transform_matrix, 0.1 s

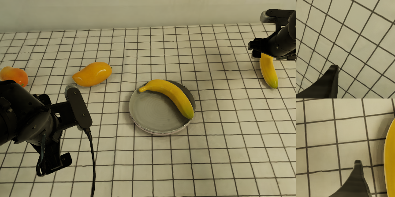R 579 -300 73, 52 -3 -85, -11 -99 -3, 64. L 286 252 123, 36 18 -92, -83 -39 -40, 99. Camera 23 31 579, 62 3 -78, 0 -100 -4
right matrix: 0.846 -0.114 0.520 0.579 -0.112 -0.993 -0.034 -0.300 0.521 -0.030 -0.853 0.073; gripper: 0.064
left matrix: 0.427 -0.830 0.360 0.286 -0.904 -0.388 0.178 0.252 -0.008 -0.401 -0.916 0.123; gripper: 0.099

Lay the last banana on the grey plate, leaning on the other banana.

right matrix: 0.842 -0.148 0.518 0.580 -0.133 -0.989 -0.065 -0.315 0.522 -0.014 -0.853 0.073
left matrix: 0.426 -0.831 0.358 0.286 -0.905 -0.387 0.178 0.252 -0.010 -0.400 -0.916 0.123; gripper: 0.100
